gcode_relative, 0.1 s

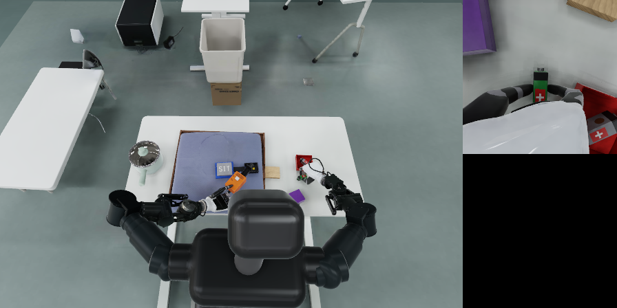R 480 -292 20, -9 25 -97, 94 34 0, 17, tips 9 157 162, 7 191 171, -6 152 121, -27 157 118, -48 161 114. L 351 62 161, 76 -61 21, 16 -14 -98, 41, tips 37 121 189, 41 177 195, 43 128 145, 61 132 143, 79 133 137. Camera -109 29 1241, 50 3 -86, 4 -100 -1

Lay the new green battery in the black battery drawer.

T1 G91 G1 X-1.9 Y0.9 Z10.6 A-0.1 B0.4 C-0.1 S0.0
T2 G91 G1 X0.0 Y0.0 Z0.0 A0.0 B0.0 C0.0 S0.0
